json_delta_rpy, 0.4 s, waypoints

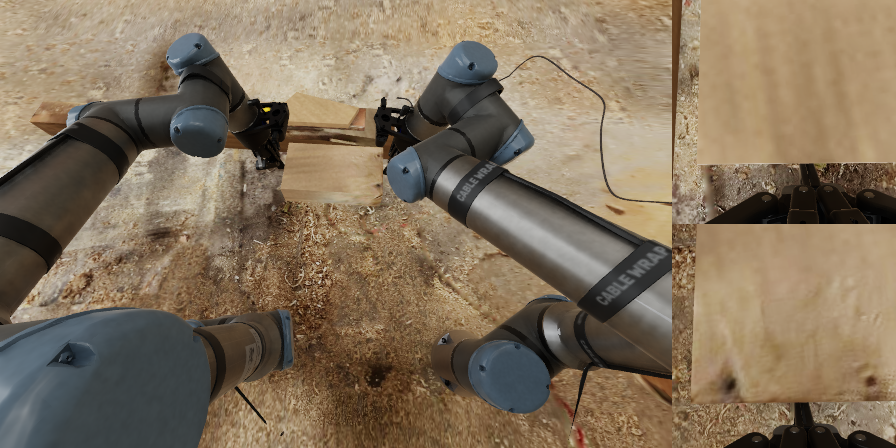R 449 -97 191, 0 25 -97, 100 -3 -1, 0. L 455 189 192, -1 -25 -97, -100 1 1, 0. Camera 69 2 769, 36 4 -93, 6 -100 -2

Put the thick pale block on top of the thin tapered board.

{"right": {"position": {"x": 23.0, "y": 13.5, "z": 17.1}, "rotation": {"roll": 0.7, "pitch": -0.1, "yaw": 0.2}}, "left": {"position": {"x": 23.3, "y": 4.8, "z": 15.2}, "rotation": {"roll": -0.5, "pitch": -0.1, "yaw": 0.0}}}
